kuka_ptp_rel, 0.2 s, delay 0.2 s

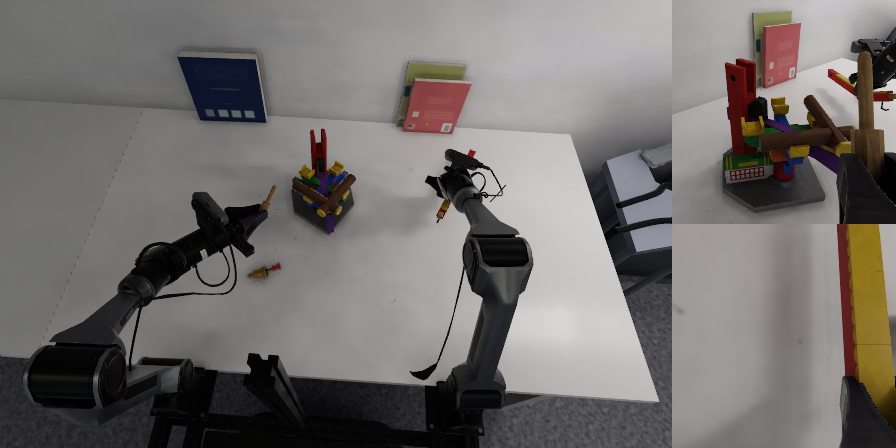R joints 3 121 -88 -29 35 49, 517 -326 65, 48 -24 -84, -44 -90 1, 18. L joints 2 72 -29 68 -51 -49, 312 147 240, 68 -71 -17, -71 -70 3, 15. Camera -125 -22 948, 51 1 -86, 5 -100 2

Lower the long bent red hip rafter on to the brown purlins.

R: PTP_REL {A1 0.20, A2 -0.17, A3 0.07, A4 0.00, A5 0.04, A6 -0.17}
R: GRIP(0.0)
L: GRIP(0.0)
